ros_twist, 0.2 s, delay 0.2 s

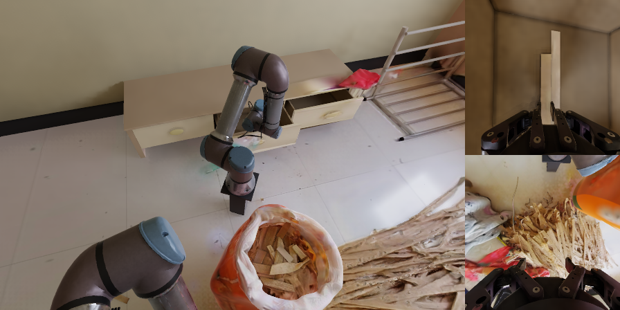R 381 -444 731, 49 1 -87, -3 100 -1, 88. L -50 888 150, -11 17 -98, -53 82 20, 23. Camera 139 -183 1349, -18 56 -81, 95 30 0

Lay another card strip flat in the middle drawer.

right_twist: {linear: {x: 0.000, y: 0.000, z: 0.000}, angular: {x: 0.00, y: 0.00, z: 0.00}}
right_gripper: {position: 0.088}
left_twist: {linear: {x: 0.001, y: 0.004, z: -0.001}, angular: {x: 0.04, y: -0.02, z: 0.00}}
left_gripper: {position: 0.038}
